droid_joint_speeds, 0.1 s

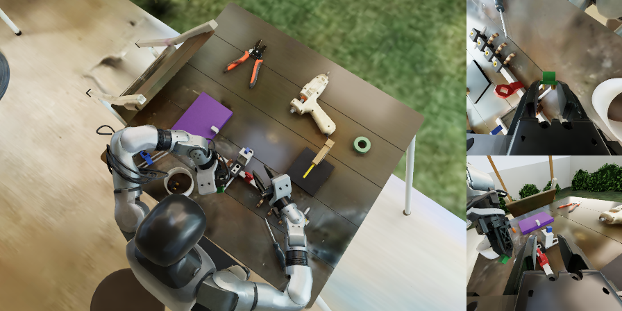R joints -55 -59 50 0 73 3 32, 328 -25 113, 38 91 -18, 88 -41 -22, 32. L joints -118 65 -124 -9 -34 -19 -43, 230 55 57, -15 -49 -86, -68 68 -27, 27. Camera 51 -151 1237, 23 19 -96, 61 -79 -1

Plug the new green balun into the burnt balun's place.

[0.00, 0.05, 0.01, 0.02, -0.03, -0.04, -0.02, 0.61, 0.12, 0.24, 0.09, 0.02, 0.43, -0.18, 0.62, 1.00]
